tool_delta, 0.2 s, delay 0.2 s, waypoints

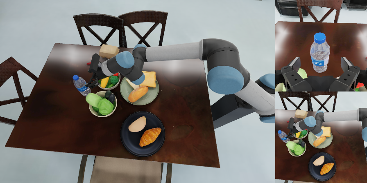R -276 662 420, -80 60 4, 4 0 100, 85. Camera 854, 0 89 45, 100 0 0

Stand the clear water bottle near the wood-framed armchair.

R496499528500500500501
